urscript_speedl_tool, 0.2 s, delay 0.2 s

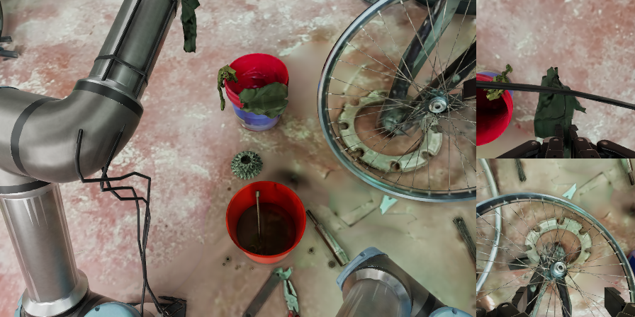R 399 450 360, 3 88 48, -100 1 5, 88. L -176 496 792, 13 95 28, -57 -16 80, 9. Camera 882, -7 87 49, 100 8 0

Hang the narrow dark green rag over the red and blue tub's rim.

speedl(in_tool([0.000, 0.000, 0.000, 0.00, 0.00, 0.00]), a=5) # right
rq_move(0) # right
speedl(in_tool([-0.039, -0.034, -0.002, 0.01, 0.00, -0.06]), a=5) # left
rq_move(255) # left
